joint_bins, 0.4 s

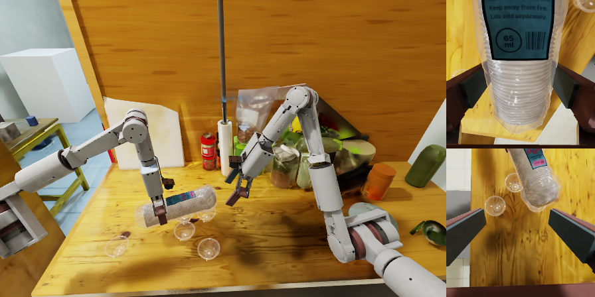R joints 159 -98 -102 -75 46 127 -44, 544 -26 183, 0 46 -89, 100 0 1, 78. L joints -149 -77 152 -99 -64 111 -4, 549 176 94, -4 -4 -100, -94 -34 5, 63. Torso joints 429. Base. Camera 109 0 623, 83 -2 -55, -3 -100 0

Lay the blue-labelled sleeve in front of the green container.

128 128 128 128 128 128 128 255 111 103 151 143 126 122 173 182 128 128 128 128
